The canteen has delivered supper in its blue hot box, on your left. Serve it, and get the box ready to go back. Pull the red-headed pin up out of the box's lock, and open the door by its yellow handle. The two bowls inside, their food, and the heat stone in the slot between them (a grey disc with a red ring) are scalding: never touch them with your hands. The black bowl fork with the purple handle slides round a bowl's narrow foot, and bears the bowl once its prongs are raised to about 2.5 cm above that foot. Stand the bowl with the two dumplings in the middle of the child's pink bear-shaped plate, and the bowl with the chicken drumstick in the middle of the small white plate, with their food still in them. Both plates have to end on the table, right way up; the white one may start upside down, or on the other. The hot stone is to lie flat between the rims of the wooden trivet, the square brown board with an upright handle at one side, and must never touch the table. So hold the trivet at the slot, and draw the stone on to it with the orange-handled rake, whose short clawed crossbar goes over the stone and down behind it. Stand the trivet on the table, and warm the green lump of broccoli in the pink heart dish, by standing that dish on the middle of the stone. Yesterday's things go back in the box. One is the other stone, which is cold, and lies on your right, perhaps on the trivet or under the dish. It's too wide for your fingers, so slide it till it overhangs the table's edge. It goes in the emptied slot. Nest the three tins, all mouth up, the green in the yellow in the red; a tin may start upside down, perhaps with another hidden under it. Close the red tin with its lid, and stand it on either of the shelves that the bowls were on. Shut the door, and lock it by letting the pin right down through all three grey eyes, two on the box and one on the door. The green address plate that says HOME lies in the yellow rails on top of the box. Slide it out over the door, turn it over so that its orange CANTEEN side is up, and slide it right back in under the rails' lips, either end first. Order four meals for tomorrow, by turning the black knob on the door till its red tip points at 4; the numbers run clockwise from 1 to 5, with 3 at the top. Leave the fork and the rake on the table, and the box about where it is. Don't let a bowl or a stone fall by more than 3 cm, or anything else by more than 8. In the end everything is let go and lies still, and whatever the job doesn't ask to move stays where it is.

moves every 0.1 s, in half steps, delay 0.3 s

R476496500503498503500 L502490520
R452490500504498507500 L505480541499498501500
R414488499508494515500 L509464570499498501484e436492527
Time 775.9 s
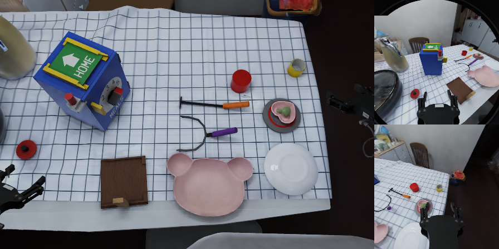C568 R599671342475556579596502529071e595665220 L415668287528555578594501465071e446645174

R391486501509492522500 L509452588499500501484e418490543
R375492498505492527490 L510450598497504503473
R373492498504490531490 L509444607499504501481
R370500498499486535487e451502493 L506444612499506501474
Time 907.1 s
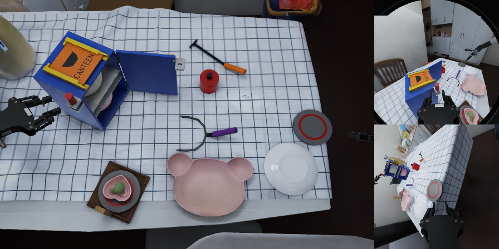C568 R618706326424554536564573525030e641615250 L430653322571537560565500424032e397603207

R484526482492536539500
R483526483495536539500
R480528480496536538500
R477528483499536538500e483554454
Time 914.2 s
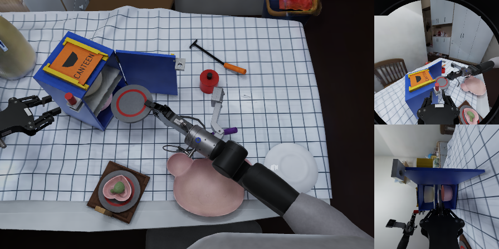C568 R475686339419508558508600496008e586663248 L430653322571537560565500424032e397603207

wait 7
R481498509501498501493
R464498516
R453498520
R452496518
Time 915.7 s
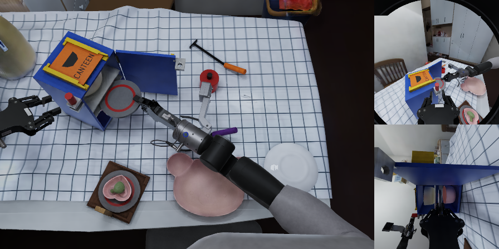C568 R466685343418507557507600497008e578661252 L430653322571537560565500424032e397603207

R466502516e470480532
R468504515e474480531
R474504513
R477502510
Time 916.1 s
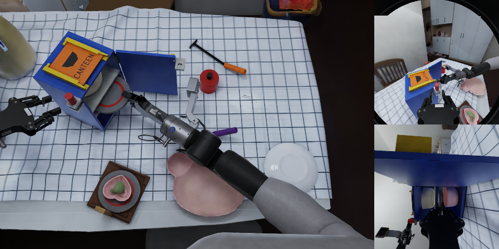C568 R458686346418507557506600497008e570659256 L430653322571537560565500424032e397603207

R487500506
R494500502
hold
hold
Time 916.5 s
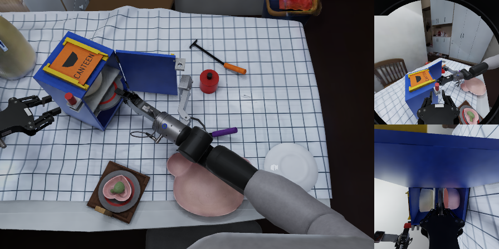C568 R454687349418507557507600497008e565656260 L430653322571537560565500424032e397603207

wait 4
R500500500500500500527
R500500500500500500527
R500500500500500500520
R500500500500500500505
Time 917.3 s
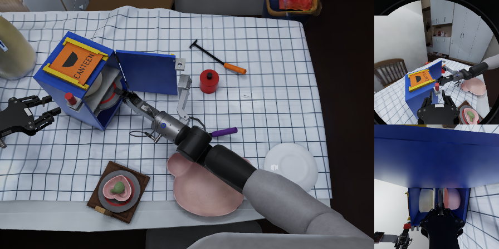C568 R453687349418507557507600497011e564656261 L430653322571537560565500424032e397603207

hold
hold
hold
R518502487
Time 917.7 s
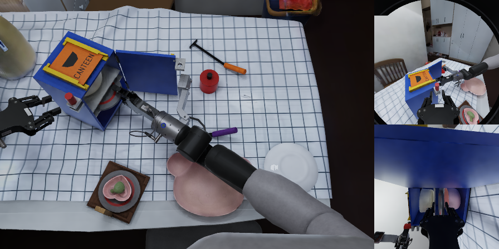C568 R453687349418507557507600498033e565656260 L430653322571537560565500424032e397603207

R537504475
R547510472
R544508471
R531504478
R524506484
R513504491e521498503
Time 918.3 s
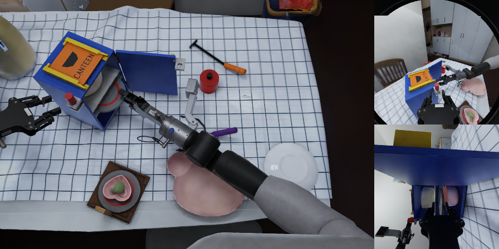C568 R459686345418506557506600498034e572659257 L430653322571537560565500424032e397603207

R507504496e514496506
R499506501496504493483
R494508505491510487483
R490504501489510488480
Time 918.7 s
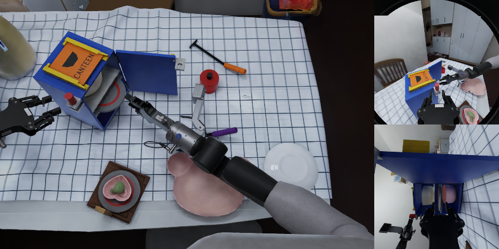C568 R463687342418507557506600497034e577660255 L430653322571537560565500424032e397603207

R489502497491506492488
R493504495493504495487
R496504498495506497493
R499504499
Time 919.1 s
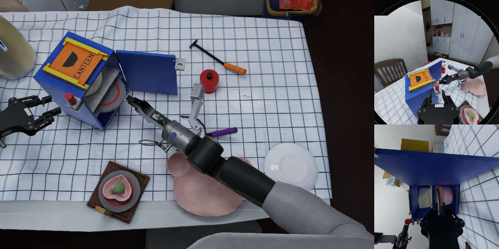C568 R462689343423517561514599490010e576660256 L430653322571537560565500424032e397603207

Re505496509
Re506496510
hold
R490498506
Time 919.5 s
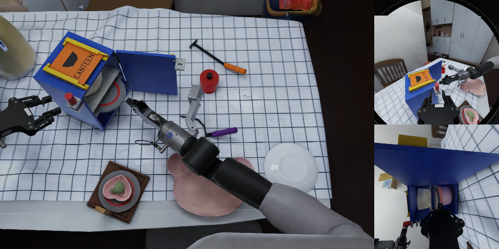C568 R461689343425520563515598487000e575660255 L430653322571537560565500424032e397603207

R478498511
R469498514
R469500514
R471500512
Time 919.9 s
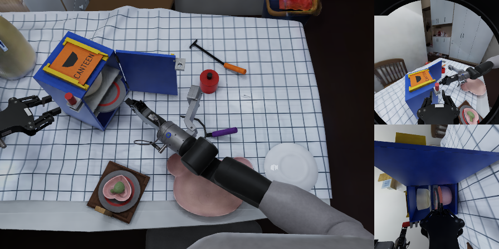C568 R460689343425521563516598487000e574659257 L430653322571537560565500424032e397603207

R471500512e473482524
R472500511e476482524
R475498511
R480498510
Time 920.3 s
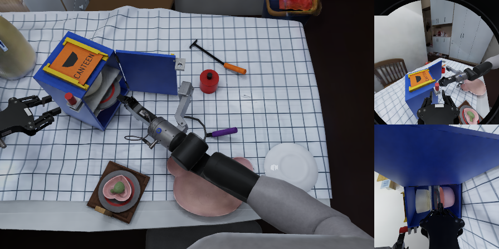C568 R454689346425521563515598486000e568657259 L430653322571537560565500424032e397603207

R481500509
R488502505
R496500501
hold
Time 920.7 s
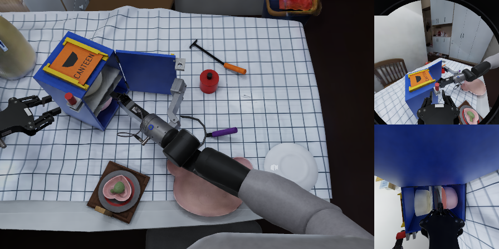C568 R449689348425521563516598487000e564655263 L430653322571537560565500424032e397603207

hold
R522498486
R546494470
R559498461
R558498460
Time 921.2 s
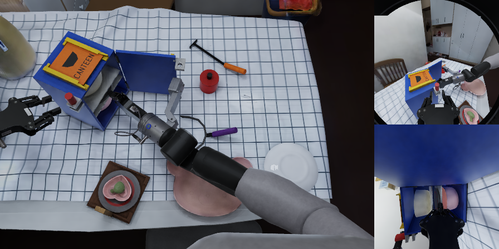C568 R449688348425520563516598487000e564654262 L430653322571537560565500424032e397603207

R550500472499496493500
R543506486498494489500
R560502495498492483514
R580502496497488473507
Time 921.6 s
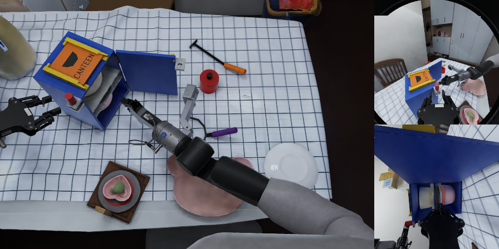C568 R459687341425521562517598487000e577658259 L430653322571537560565500424032e397603207

R605498501498486464510
R618494500497482460505
R625492499497482460512
R627490502498484459509e582456505
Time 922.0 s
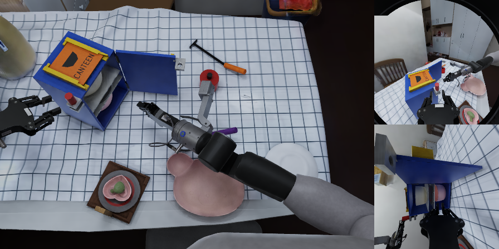C568 R472688339425536556533593485008e591655261 L430653322571537560565500424032e397603207

R626494498497484457513e569458500
R625494496495484459509
R625498496495484459511
R626498498497484460508
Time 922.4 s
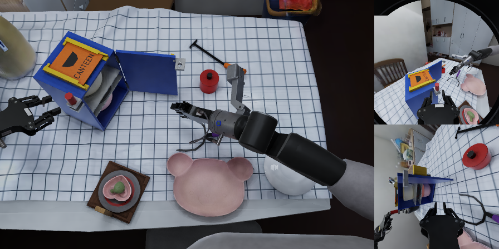C568 R497689336433560543562578488021e609646264 L430653322571537560565500424032e397603207

R625504496494484460511
R625512493493484458508e530472495
R621518492494484460507e525480492
R617524487492486461500
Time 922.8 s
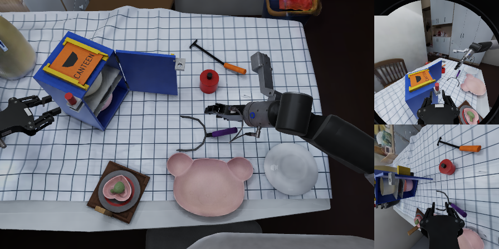C568 R522690334449580531583555495034e620636264 L430653322571537560565500424032e397603207

R620534484491486460500
R617538484491486463500
R604542485491488465500
R593542484492490470500
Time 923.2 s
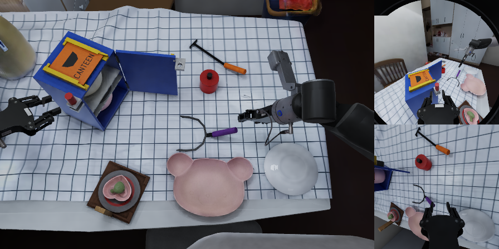C568 R547694330471594521596528504042e625631264 L430653322571537560565500424032e397603207

R567532488494492478500
R551526492497494484500e510478505
R533516495496496490500e508474509
R527510500498498491500
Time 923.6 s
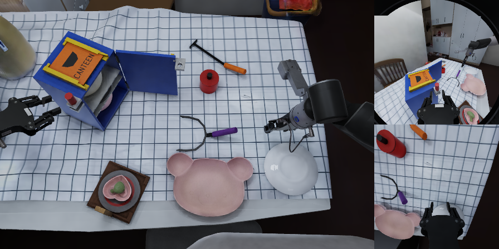C568 R566702327492599513599507512043e628627263 L430653322571537560565500424032e397603207

R514504504
R506502500
R504500502
R504500502
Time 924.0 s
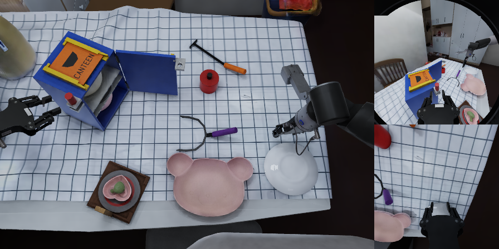C568 R572705326498599511599500515043e629624264 L430653322571537560565500424032e397603207

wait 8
R514512501500510500500
R527524503500518500500
R524530500500516500500
R514530498500510500500
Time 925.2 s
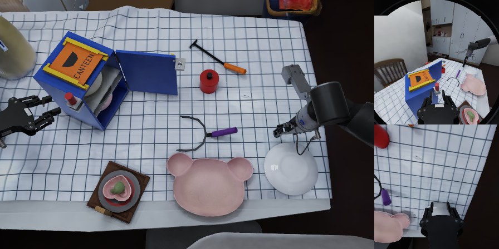C568 R573706326499599511599500514043e629624264 L430653322571537560565500424032e397603207

R506532498
R500534497e494502505
R494522478e504496499
R498506464
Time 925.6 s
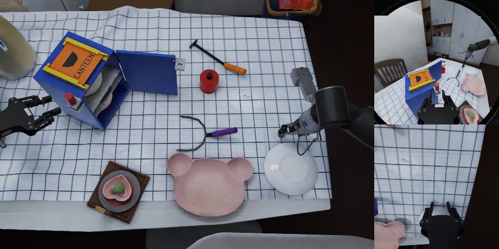C568 R578711327500599512600499505043e630625262 L430653322571537560565500424032e397603207

R499500453
R500502452
R499504450
R500504449
